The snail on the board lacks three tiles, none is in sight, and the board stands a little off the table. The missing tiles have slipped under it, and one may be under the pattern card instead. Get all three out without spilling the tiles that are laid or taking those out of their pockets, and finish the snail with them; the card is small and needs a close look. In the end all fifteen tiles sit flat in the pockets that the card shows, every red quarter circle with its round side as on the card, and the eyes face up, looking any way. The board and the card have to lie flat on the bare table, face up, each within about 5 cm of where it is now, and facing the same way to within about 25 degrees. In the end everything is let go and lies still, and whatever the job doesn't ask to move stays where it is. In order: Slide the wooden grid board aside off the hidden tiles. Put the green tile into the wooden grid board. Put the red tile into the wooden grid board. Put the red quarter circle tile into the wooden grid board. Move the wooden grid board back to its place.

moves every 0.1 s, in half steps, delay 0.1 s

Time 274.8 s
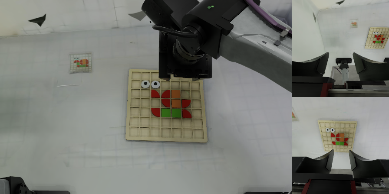C568 R513636318498594535600503498054 L415597319503589546600498498087

R359560513500508502500
R386572505498506496500
R412582498495504492500
R455586491495504488500
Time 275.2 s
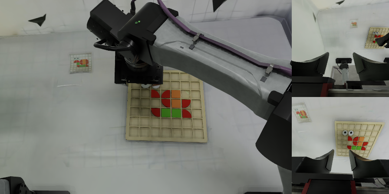C568 R488650319497595532600504498054 L415597319503589546600498498087

R484584493497504488500
R500562496499504490500
R506548498501502492500
R508542497501502490500
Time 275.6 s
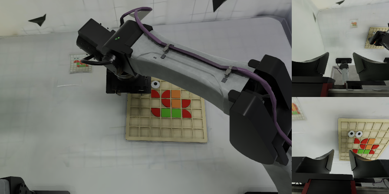C568 R486659319499596530600502498054 L415597319503589546600498498087

R510540495499502490500
R512536495499502490500
R516534493499502488500
R516530493499502490500
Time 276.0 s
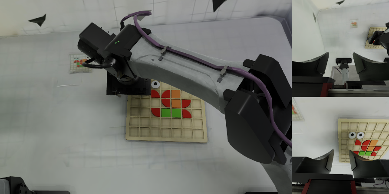C568 R486661319500596529600501497054 L415597319503589546600498498087

R514526493499502490500
R514522493499502490500
R512518495499502490500
R512518495499502490500
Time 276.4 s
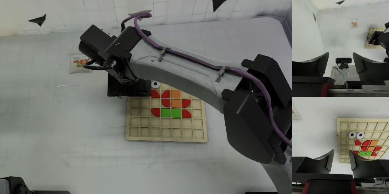C568 R486663318500596529600501497054 L415597319503589546600498498087

R512518495499500490500
R510516495501500492500
R508510495502500494500
R506504496
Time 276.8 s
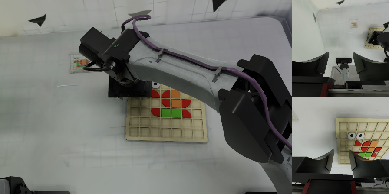C568 R487665318503596529600498497054 L415597319503589546600498498087

R504502498
R504502500
R504502498
hold
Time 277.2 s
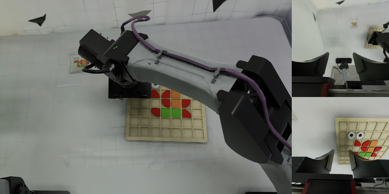C568 R487665318503595530600497497054 L415597319503589546600498498087

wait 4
R502504496496500498500
R503510492
R503516492494500496500
R503522492494500496500
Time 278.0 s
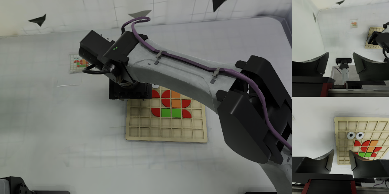C568 R488666318504595529600496497054 L415597319503589546600498498087

R502524494494500496500
R500522494494500496500
R500518496
R498512496
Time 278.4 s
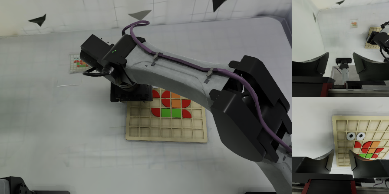C568 R488669317507596528600494497054 L415597319503589546600498498087

R496506496
R496506498
R496506498
R496506496
R496506496
R496506498
R498506498
R496506498
R496506498
R498506498
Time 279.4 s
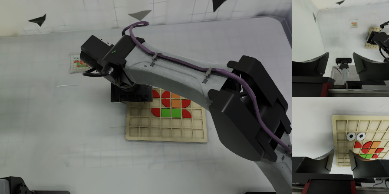C568 R488669317507596527600493497054 L415597319503589546600498498087

R498506498
R498506498
R498506498
R498504498
R498504498
R500504498
R500504498
R500504498
R500504498
R500504498498500500471
R500504498498500500471
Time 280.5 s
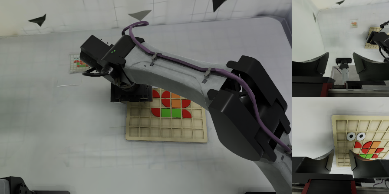C568 R488669317507596527600493497050 L415597319503589546600498498087

R500506498500500500480
R504506500500500498488
R506506498500500498488
R506506498500500498488
R506506498
R506506498
R506506498
R506506498
R506506498
R506506498
R506506498
R506506498
R506506498
R506506498
R506506498
R506506500
R506506498
R502494502 L503498516510496501500
R498482504502500500490 L506496532522492503500
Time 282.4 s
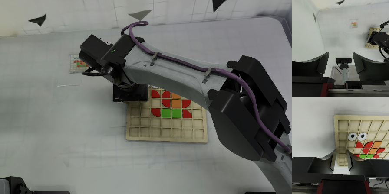C568 R487669317506596527600495497038 L414597319503589546600498498087

R500470502 L522518555530490502500
R500458502504498504490 L535532570536486502500
R508426505509498509490 L548564589536484500500
R515392509513496513490 L553588607534482498500
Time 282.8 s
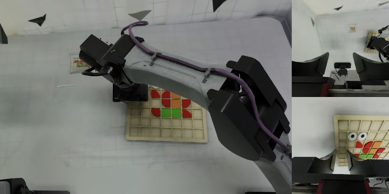C568 R487669317506596527600494497038 L419604325503585552600498499087

R543376513517496517490 L557600611534482498500
R563362518521494521490 L559596608536482498500
R598370528525494518490 L561590608538482498500
R617386539527494516490 L563594608538482498500
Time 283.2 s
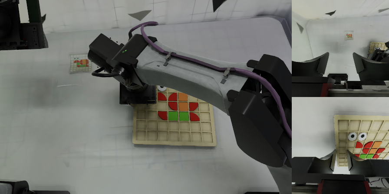C568 R494664314503597525600498498038 L430624335501581558600497501087

R631418536525492508490 L563596602536482498500
R632440530520490503490 L560594596534482498500
R630456526518490501490 L549584581532484498500
R628462524518490501490 L540578568530486498500
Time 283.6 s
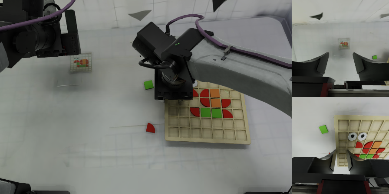C568 R516661314502597525600498497038 L441644346499576565600497504087

R618466524518492499490 L525568542522488501500
R606470525518492499490 L514562527516492501500
R586476525516492499490 L505546516510494501500
R576482523516494499490 L499536508506494500500
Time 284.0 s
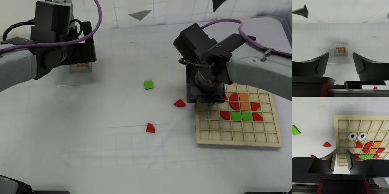C568 R535666313505597522600496497038 L446658350497573569600498506087

R552484525516496499490 L498524506504494500500
R536484526518496499490 L498522504
R522478525518496499490 L498522500
R517478521516498499490 L496522498500496502500
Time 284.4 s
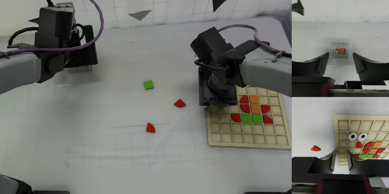C568 R542670313505598521600495497038 L446661350497572569600497507087

R517480517514498497490 L496518498
R517482517514498497490 L498512500
R517486517514498497490 L498510500
R517490517514498497490 L498508498
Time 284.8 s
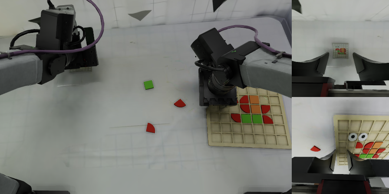C568 R542671313505598521600495497038 L446663350497572569600498507087

R519494515512498497490 L496508498
R519498513512498495490 L496510498
R519498513512498495490 L498510498
R519498515512498495490 L500506500
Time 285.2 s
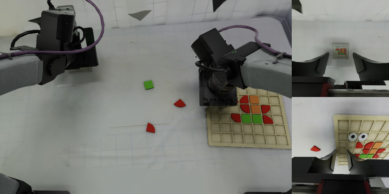C568 R542671313505597522600496497038 L445664350496572569600498508087

R519498515512498495490
R519498513510498495490
R519498513510498495490
R519498515510498495490
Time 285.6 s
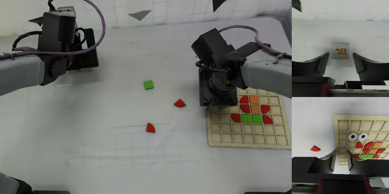C568 R542671313505597522600496497038 L445664350495572569600498509087

R519498515510498495490
R519498513510498495490
R519498513510498495490
R519498513510498495490
R519498515510498495490
R519498513510498495490
R519498515510498495490
R513498509510500495514 L500482502504500500500
R506498506512500495511 L500462502508500497500
R506494506512500495509 L500446506512500497500
R514492507512500493500 L503428510516500495500
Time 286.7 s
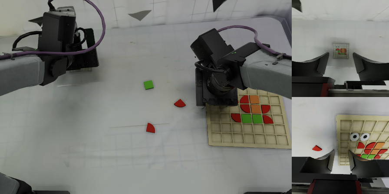C568 R541670313503597522600497498048 L445664350495572570600498509087

R517478511516500495500 L503412512516500495500
R515464511518500497500 L505404512514502495500
R511450517522500499500 L500392498512504495500
R510434523524500500500 L495378486512508495500
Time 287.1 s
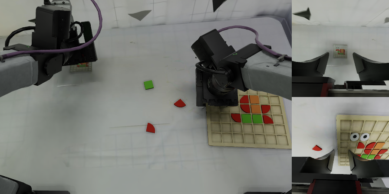C568 R541670313503597523600498498048 L446655351496568573600496509087

R504422534524500498500 L467380448504514498500
R501412546526500496500 L443392418494520500500
R456410565536496500500 L413422397480522503500
R413410580546490503500 L402454384468526508500
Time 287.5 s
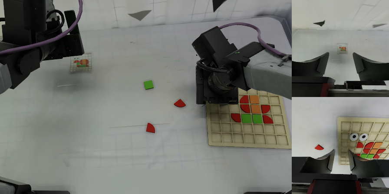C568 R540667315501596527600499498048 L439639345498564576600495507087

R375422576550484505500 L410488386454526507500
R357438575550482505500 L421500393448526505500
R359444577551484507500 L440494406452524501500
R361440581551484509500 L450492413456522499500
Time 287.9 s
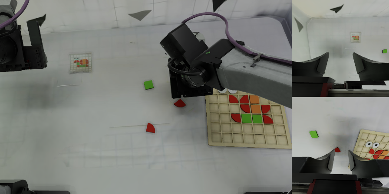C568 R521664321496592539599500511048 L421636331496578563600501505087

R379442576551486511500 L473502420458516497500
R390444569549484513500 L485514425461512492500
R421458555543488509500 L500512442471510492500
R439464548537490508500 L505502460483510491500
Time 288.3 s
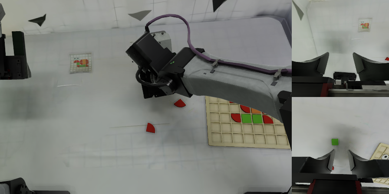C568 R504667325488586549598501521048 L414637322496588548600503503087

R461464545530496506500 L511494477492510493500
R474464540526498506500 L511490485495508492500
R484462535522500505500 L509490487495508492500
R492468531520502503500 L509488489497506492500
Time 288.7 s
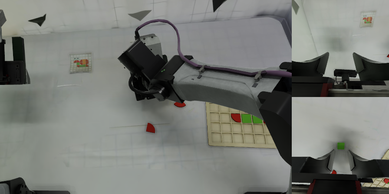C568 R499670327485584553597502525048 L414639319498590544600502501087

R498474526518502501500 L507488492498506494500
R501478522516502499500 L506490496
R503478520516502499500 L504494498
R505476518514502497500
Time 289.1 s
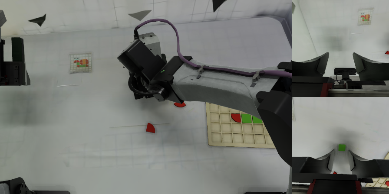C568 R497670328484582555597503525048 L415637318501591542600499499087

R505478518514502497500
R505478516512502497500
R505478516512502497500
R507478516512502497500
R505478516512502497500
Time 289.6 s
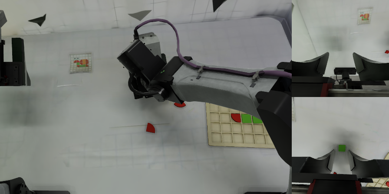C568 R497670328484582555597502525048 L415637318502591542600499498087

R503478514510500497500
R501478510508500499500
R497480508506500502500
R494480506504500504500
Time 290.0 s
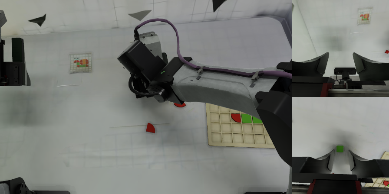C568 R499670330487580558597498524048 L415637318502591542600499498087

R492480505
R492482503
R492482503
R492482503
R492482503
R494484502
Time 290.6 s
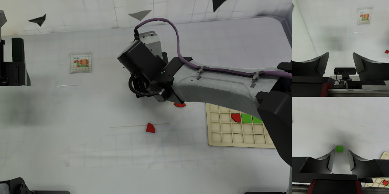C568 R499669330487580559597498524048 L415637318502591542600499498087

R494490502
R496496500
hold
hold
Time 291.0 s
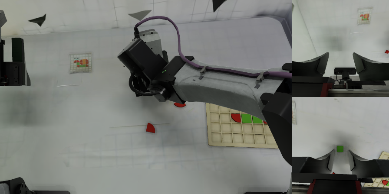C568 R499667330486579559597499524048 L415637318502591542600499498087

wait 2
R494504498498500502492
R490510499496500504492
R492516499496500504494
R492520499
R494524498496500500500
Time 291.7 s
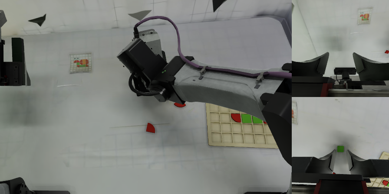C568 R498667330485579559597500525041 L415637318502591542600499498087

R498528496
R498530494494500498500
R500530494494500498500
R500530494494500498500
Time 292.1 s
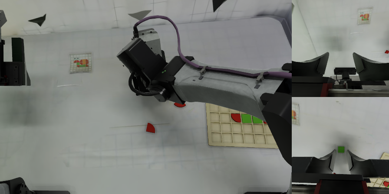C568 R497667331484578560597501525041 L415637318502591542600499498087

R500530494494500498500
R499530492492500499500
R501530492492500497500
R501530492494500496500
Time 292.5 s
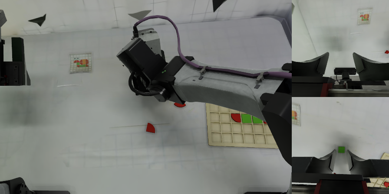C568 R497667331484578560597501525041 L415637318502591542600499498087

R502526494494500496500
R502514498
R500506498
R500504498
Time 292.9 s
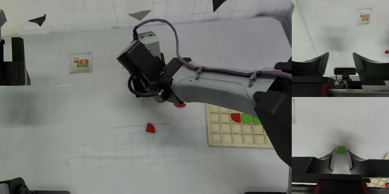C568 R497670330485580558597501525041 L415637318502591542600499498087

R500506498
R502506498
R504506498
R504504498
R504504498
R504504498
R504506498
R504504498
R504504498500500498474
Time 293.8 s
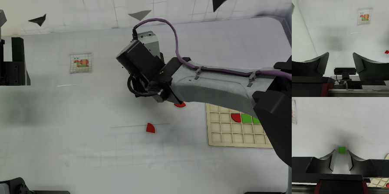C568 R497670330484580558597501525041 L415637318502591542600499498087

R504504498500500498474
R504504498498500500483
R504504498498500500491
R504504498498500500491
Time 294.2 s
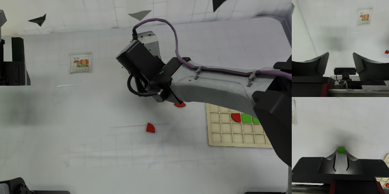C568 R497670330484580558597501525023 L415637318502591542600499498087

R504504498498500500491
R504504498
R504504498
R504504498
R504504498
R502504496
R502504496
R502504496
R504504498
R504504498
R504504498
R502504496
R502504496
R502504496
R502486500502500502509
R500468500504500504500
R500450500507500508500
R500434502509500509500
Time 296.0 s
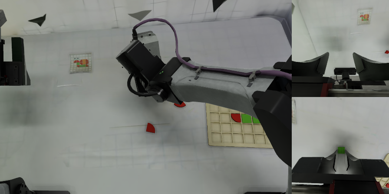C568 R497670330484580558597501525024 L415637318502591542600499498087

R510408497507502512500
R520386499509502511500
R559386488503508508500
R595402480496512502500
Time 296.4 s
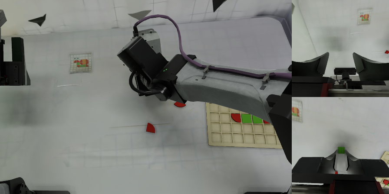C568 R497663328481580557596504526024 L415637318502591542600499498087

R640438471486516493500
R660466464479518485500
R667484455475516482500
R665490449473514480500
